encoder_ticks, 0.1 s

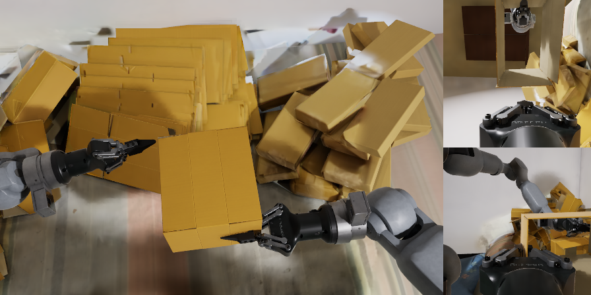R joints -20 43 -42 96 57 8 -63, 307 48 264, -33 94 -5, 94 33 -5, 3. L joints 146 15 -55 -91 35 -26 -64, 460 238 258, 49 -87 6, 2 -6 -100, 0. Camera 101 6 995, 46 11 -88, 23 -97 0
1821,2533,1569,3145,2701,2139,1332,3,3704,2214,1427,1010,2449,1757,1314,0

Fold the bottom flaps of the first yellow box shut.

1821,2533,1570,3145,2701,2139,1332,0,3705,2214,1427,1008,2448,1758,1316,0
